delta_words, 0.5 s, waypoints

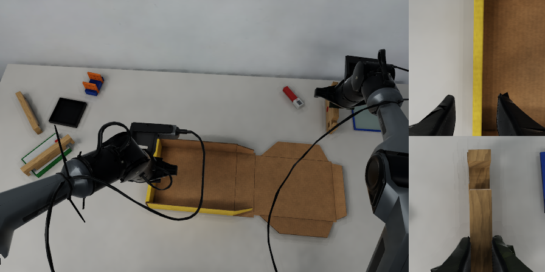R 343 760 486, 5 94 33, 99 0 -16, 14. L -127 724 281, 1 97 26, 100 1 -7, 30. Camera 821, 0 89 46, 100 0 0

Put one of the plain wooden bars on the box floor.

R left 17 up 35 tipaway 0 close 9 L left 80 up 34 away 7 tipaway 3 cw 2 tipright 2 open 1
